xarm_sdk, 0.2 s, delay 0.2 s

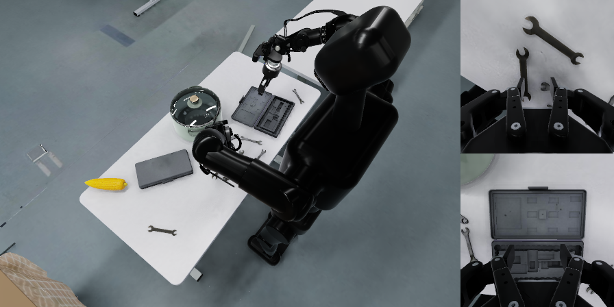R 435 -270 164, 17 4 -98, 22 -98 0, 65. L 313 101 60, -9 -11 -99, 74 -67 1, 42. Camera -53 507 1113, 34 -37 -86, -75 -66 -1
right.set_servo_cartesian([434.7, -269.8, 164.5, 180.0, -10.2, 12.7])
right.set_gripper_position(635)
left.set_servo_cartesian([312.8, 100.7, 59.7, 179.7, 8.2, 48.0])
left.set_gripper_position(407)

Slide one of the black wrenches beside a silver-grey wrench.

right.set_servo_cartesian([434.6, -269.9, 164.5, 180.0, -10.2, 12.6])
right.set_gripper_position(644)
left.set_servo_cartesian([305.5, 100.3, 56.8, 179.7, 7.9, 47.6])
left.set_gripper_position(405)
